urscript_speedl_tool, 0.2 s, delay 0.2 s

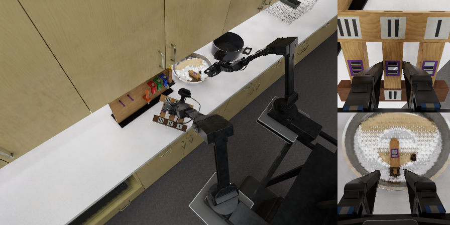R 262 989 934, -52 65 55, 73 0 69, 40. L 30 998 604, -16 89 43, 94 27 -21, 30. Camera 1132, 0 86 52, 100 0 0

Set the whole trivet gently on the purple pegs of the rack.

speedl(in_tool([0.003, 0.000, 0.000, 0.00, 0.00, 0.00]), a=5) # right
rq_move(94) # right
speedl(in_tool([-0.011, -0.093, -0.036, 0.35, 0.45, -0.46]), a=5) # left
rq_move(191) # left
